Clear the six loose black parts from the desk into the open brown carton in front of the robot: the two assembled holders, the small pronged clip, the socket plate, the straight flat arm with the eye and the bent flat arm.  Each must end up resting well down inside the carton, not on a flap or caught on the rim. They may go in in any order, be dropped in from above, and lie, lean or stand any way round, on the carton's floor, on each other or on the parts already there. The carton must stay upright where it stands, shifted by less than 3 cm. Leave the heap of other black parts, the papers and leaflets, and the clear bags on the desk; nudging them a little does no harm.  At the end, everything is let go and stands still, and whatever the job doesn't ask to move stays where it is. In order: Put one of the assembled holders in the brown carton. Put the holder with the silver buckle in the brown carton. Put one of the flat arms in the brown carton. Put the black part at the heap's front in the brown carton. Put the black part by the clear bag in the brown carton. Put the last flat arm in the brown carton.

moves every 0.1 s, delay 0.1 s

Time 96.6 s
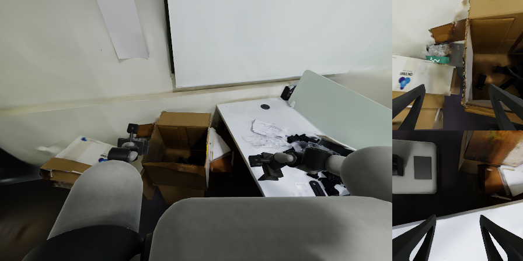C545 R572651331467594509497489599063e626558260 L423642370487565575598519501089e447607251

R532504476499497493500
R532505475498497493500
R530505473497497493500
R531505475498497493500
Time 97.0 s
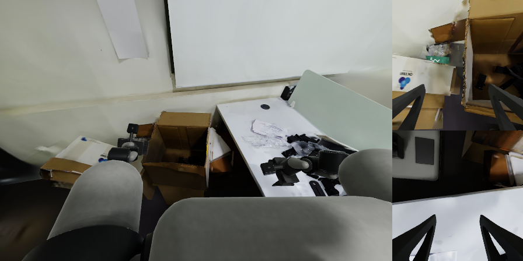C545 R585652325476597509491489599063e627545261 L423642370487565575598519501089e447607251

R532505475498497493500
R533505475498497493500
R534505476498497493500
R533505476498497493500
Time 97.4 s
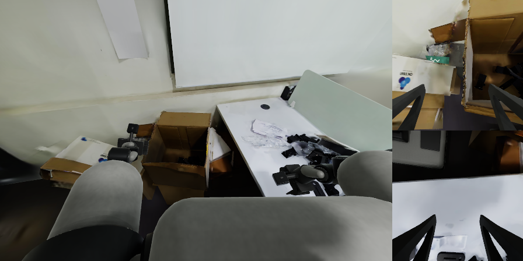C545 R596653317484598507485490598063e627536262 L423642370487565575598519501089e447607251

R533506476499497493500
R533506475499497493500
R533506475498497493500e498492497
R533506475498497493500e499495496
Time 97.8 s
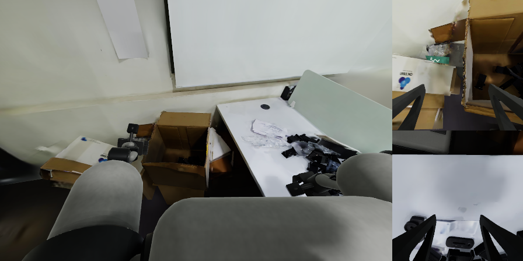C545 R609656308493600506480492598063e626530263 L423642370487565575598519501089e447607251

R531505482500498493500
R529504486501497494500
R532506479499497493500
R533508472497497493500
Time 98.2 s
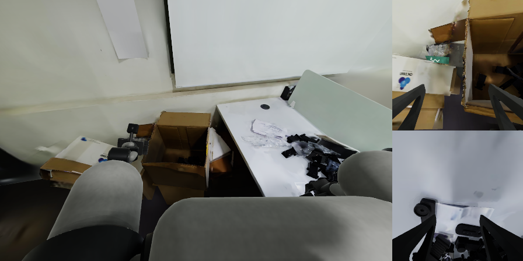C545 R622658302502600507475493597063e625529262 L423642370487565575598519501089e447607251

R527507476498498494500
R524506480499498494500
R520505483499498495500
R513503488499500497500
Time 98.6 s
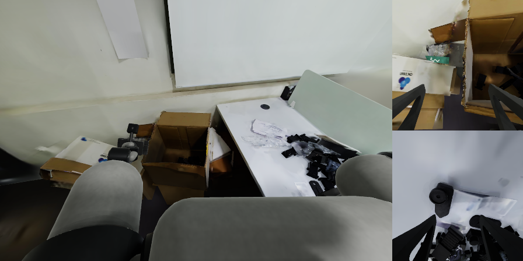C545 R632661295509599507471496596063e625529262 L423642370487565575598519501089e447607251

R512502490499500497500
R512502490
R514503489499500497500
R511502490499500497500
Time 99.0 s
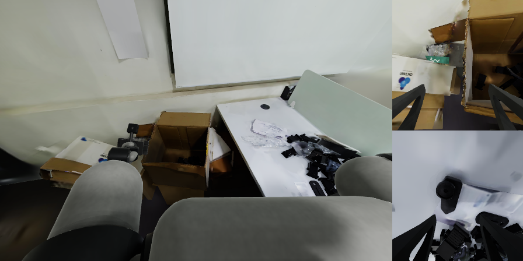C545 R636662292512599507470497595063e625530262 L423642370487565575598519501089e447607251

R507502491
R509502491499500498500
R510501491499499497500
R508502491
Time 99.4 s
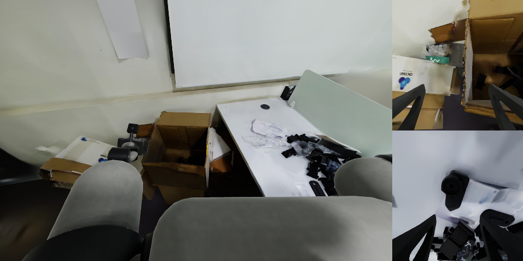C545 R639662291514599507469497595063e625530262 L423642370487565575598519501089e447607251

R506501492
R504500494
R502500495
R502500495
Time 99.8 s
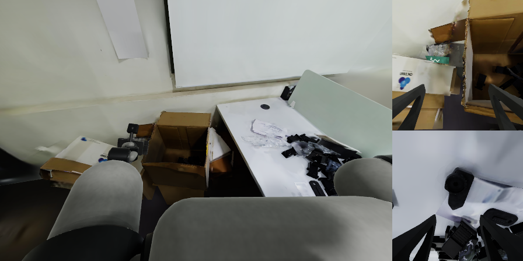C545 R640663290515599507468498595063e625531262 L423642370487565575598519501089e447607251

R502500496
R501500497
R501500498
R501500498
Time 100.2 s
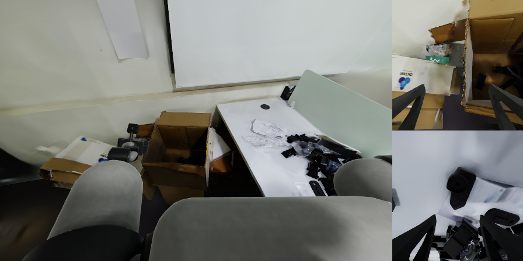C545 R640663289515599507468498595063e625531262 L423642370487565575598519501089e447607251

hold
hold
hold
R496505500499505503500
R491510499498510507500
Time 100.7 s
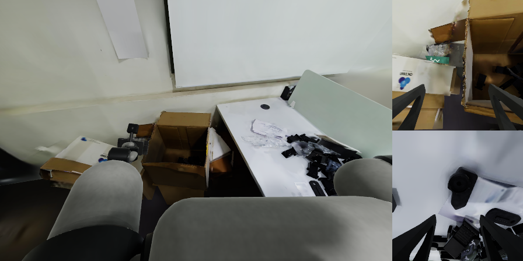C545 R641663288515599506469499595063e625531262 L423642370487565575598519501089e447607251

R487517499498514510500
R485520501498515512500
R489528501498512510500
R493534500498509507500
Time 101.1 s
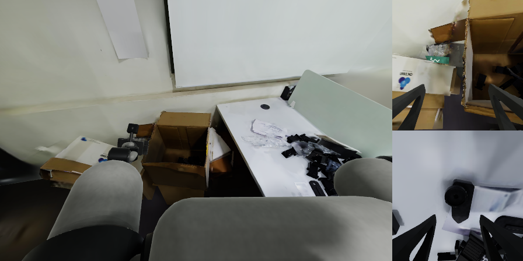C545 R638669288504600502487498599063e626537261 L423642370487565575598519501089e447607251

R492526498499505505500
R491515496499502503500
R495507499499500501460
R498504502500500501460
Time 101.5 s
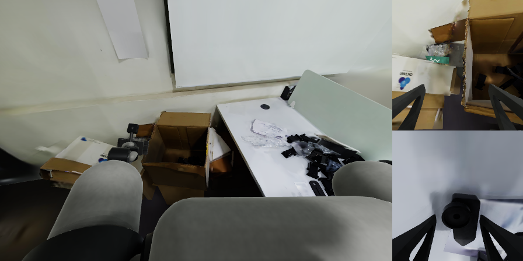C545 R637678287500600501493499600056e627546258 L423642370487565575598519501089e447607251

R499503501500500501472
R498503500499500501477
R497494499499500501477
R497485499499501501477
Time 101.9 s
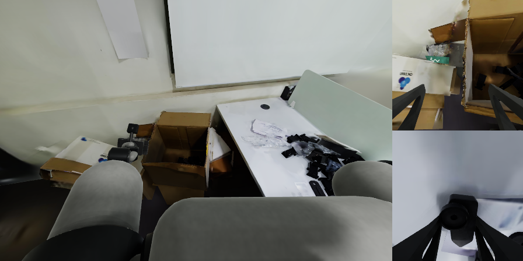C545 R637678288500600501493499600045e627546258 L423642370487565575598519501089e447607251

R497475501
R500469508
R495468512
R491471512
